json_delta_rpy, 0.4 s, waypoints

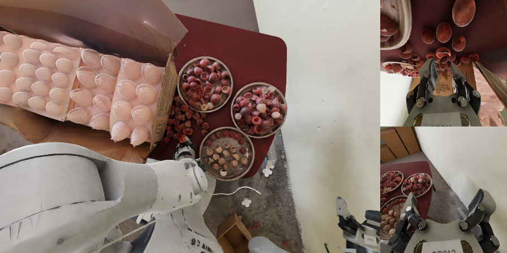R 456 -350 297, 92 25 -29, 25 -97 -2, 126. L 287 170 65, 23 25 -94, -86 51 -7, 32. Camera 389 200 704, -3 -2 -100, 53 -85 0

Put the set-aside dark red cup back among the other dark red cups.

{"left": {"position": {"x": 1.3, "y": 0.1, "z": -7.9}, "rotation": {"roll": -0.1, "pitch": 0.0, "yaw": 0.5}, "grip": 0.44}}
